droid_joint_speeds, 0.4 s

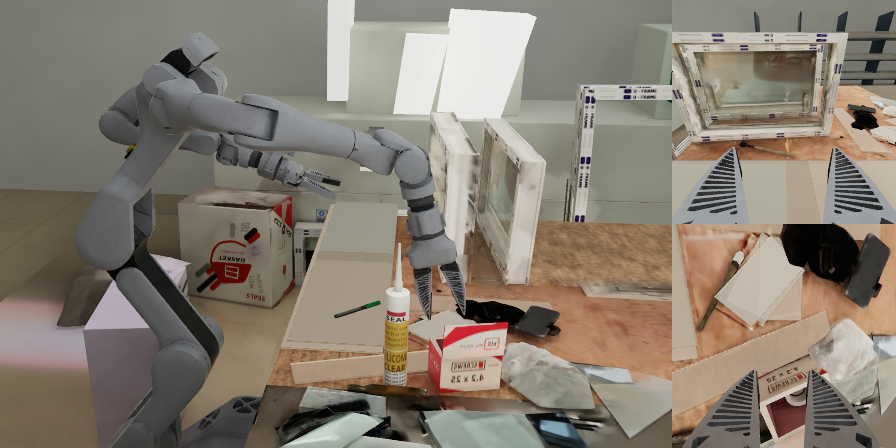R joints 49 -51 -115 -84 16 -34 56, 645 -348 125, 25 -8 -96, 96 -7 26, 66. L joints 129 -3 -8 -164 -5 16 -5, 340 257 207, 94 0 -35, 0 -100 -1, 119. Camera 544 -1768 840, -9 93 -34, 100 10 0

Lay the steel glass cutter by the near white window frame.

[-0.21, -0.28, 0.25, -0.33, 0.52, -0.33, -0.33, 0.46, 0.00, 0.00, 0.00, 0.00, 0.00, 0.00, 0.00, 0.01]
